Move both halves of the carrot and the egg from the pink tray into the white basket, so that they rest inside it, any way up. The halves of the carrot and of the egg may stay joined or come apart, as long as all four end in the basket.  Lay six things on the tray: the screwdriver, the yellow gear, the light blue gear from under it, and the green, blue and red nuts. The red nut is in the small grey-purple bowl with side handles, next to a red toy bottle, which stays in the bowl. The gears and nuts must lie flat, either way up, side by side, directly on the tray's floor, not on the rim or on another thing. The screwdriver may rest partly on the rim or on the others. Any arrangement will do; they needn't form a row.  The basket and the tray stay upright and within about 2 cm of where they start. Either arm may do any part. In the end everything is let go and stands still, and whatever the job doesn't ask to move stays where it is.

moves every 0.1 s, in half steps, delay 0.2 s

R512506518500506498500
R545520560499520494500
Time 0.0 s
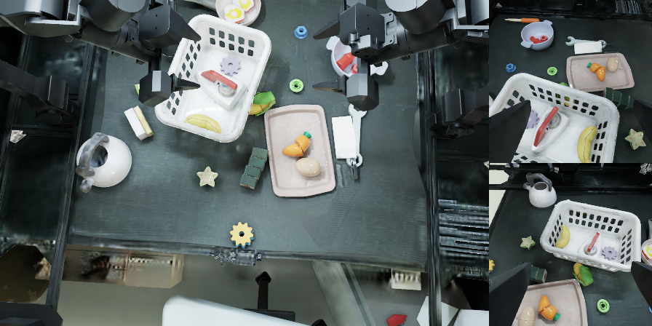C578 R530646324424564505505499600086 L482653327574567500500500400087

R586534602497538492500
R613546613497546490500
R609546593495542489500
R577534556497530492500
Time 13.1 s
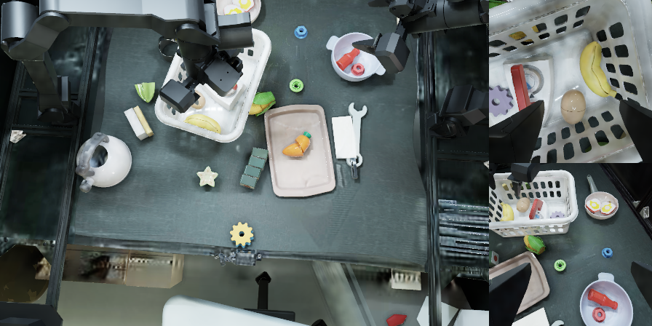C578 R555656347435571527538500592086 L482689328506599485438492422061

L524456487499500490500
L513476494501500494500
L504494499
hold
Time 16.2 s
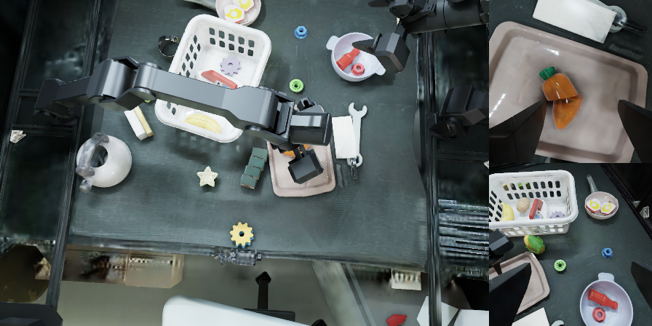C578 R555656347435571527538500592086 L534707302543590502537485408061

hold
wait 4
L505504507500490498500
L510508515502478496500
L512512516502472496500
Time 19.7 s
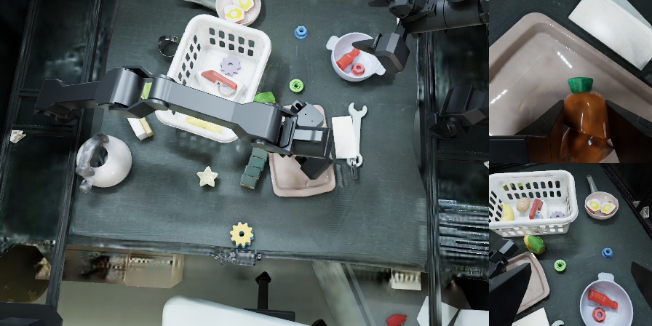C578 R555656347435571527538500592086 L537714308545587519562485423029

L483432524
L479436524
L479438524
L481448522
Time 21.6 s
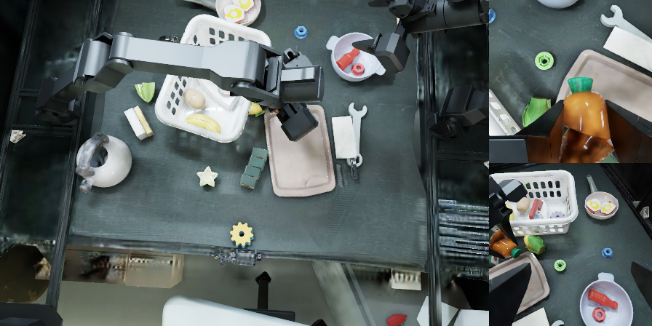C578 R555656347435571527538500592086 L523689327536591522548503412029

L431490568516538530500
L429488566514538530500
L428490559512536530500
L431490550509536527500
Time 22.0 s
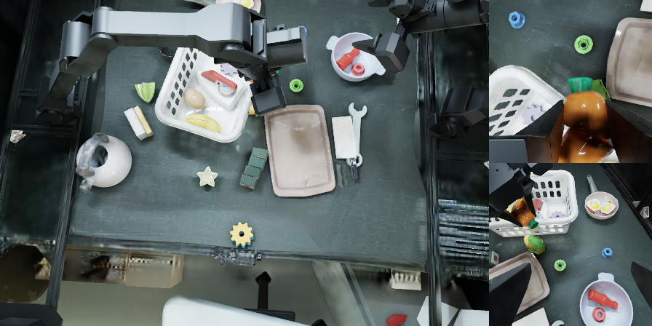C578 R555656347435571527538500592086 L510687341523594524521519404029

L438492541505532523500
L448494532504526519500
L461496523502520514500
L476496513501512510500
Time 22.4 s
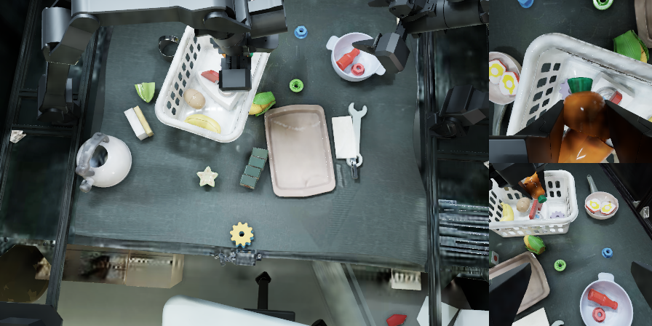C578 R555656347435571527538500592086 L497685350513596523495524403029

L491496505499506504500
hold
hold
hold
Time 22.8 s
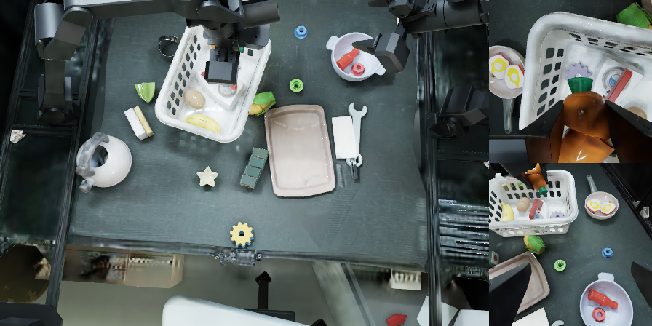C578 R555656347435571527538500592086 L494684351510597522489523403029

hold
L499512504
L499524506500498502500
L499530506
L499528506499500504500
L501528506
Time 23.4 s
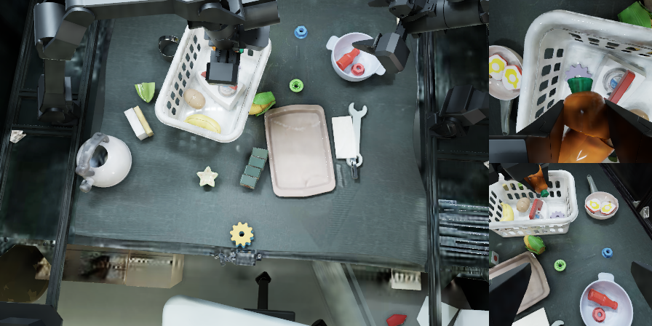C578 R555656347435571527538500592086 L494688352509597522489523403029

L501526508
L499530508499500504500
L499528506
L501528506
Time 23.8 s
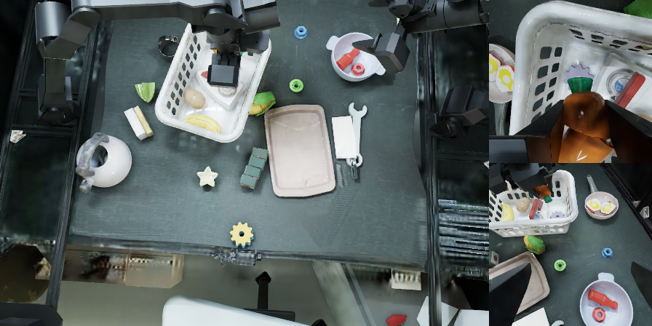C578 R555656347435571527538500592086 L494693354508597522489523403029

L501528506500500502500
L499530506499500504500
L499526506
L499526506498500504500
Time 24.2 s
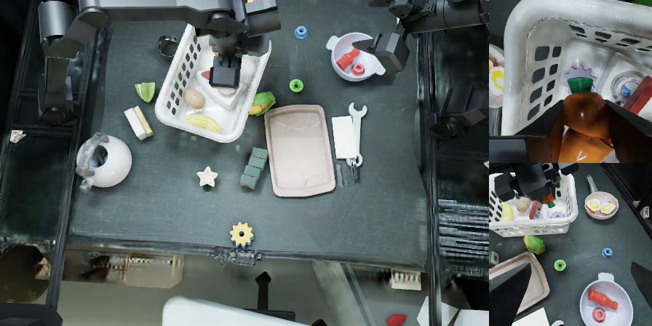C578 R555656347435571527538500592086 L494699355506597522489522403029

L501528508
L501530506
L501528506500500502500
L499526506
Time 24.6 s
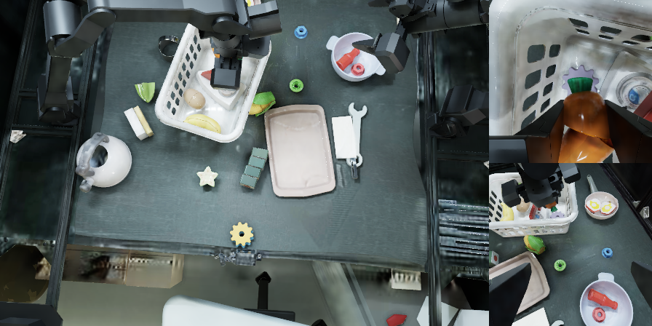C578 R555656347435571527538500592086 L494704356504598520489521403029

L499528506
L501530506500500502500
L501530506
L501520504
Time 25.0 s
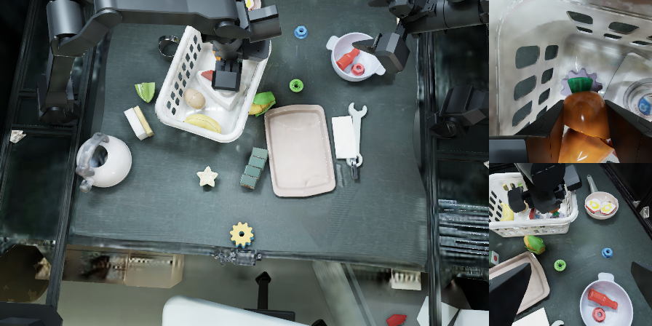C578 R555656347435571527538500592086 L494709357503598520489520403029

L500516502
L500510502
L500506502
L500504500500502502517
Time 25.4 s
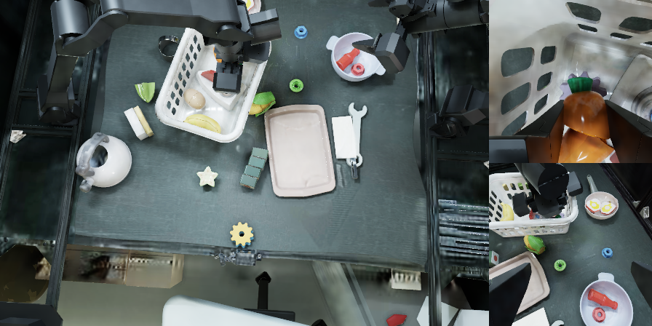C578 R555656347435571527538500592086 L494713358503598520488520403029

L500502500500502500517
L500500498500500500510
hold
hold
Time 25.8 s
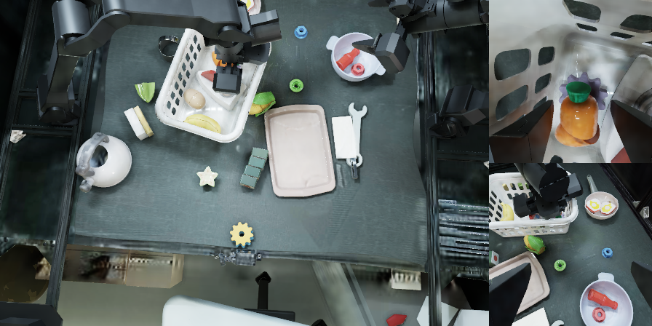C578 R555656347435571527538500592086 L494713358502598520488520403044

hold
hold
L500494500
L500490498
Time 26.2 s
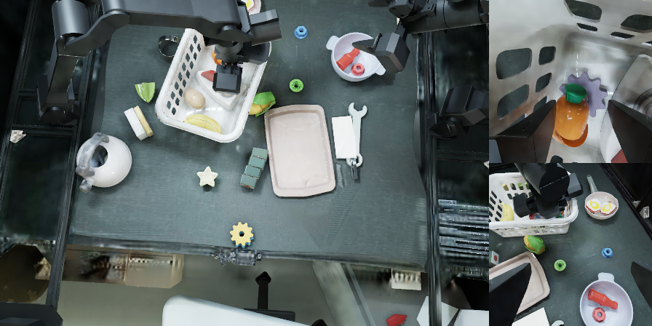C578 R555656347435571527538500592086 L494713358502598520488520403044

L501478496
L499464496
L500452486501500496500
L499446478503500492500
L501440464503500490500
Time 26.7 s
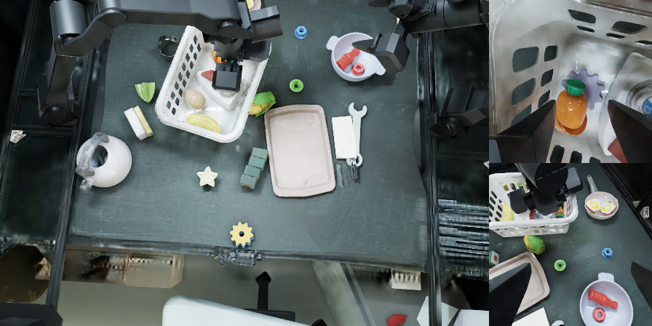C578 R555656347435571527538500592086 L494707357503598520488520403044

L500438456504500488500
L500436450502500488528
L501436446502500488528
L501438448503500490515
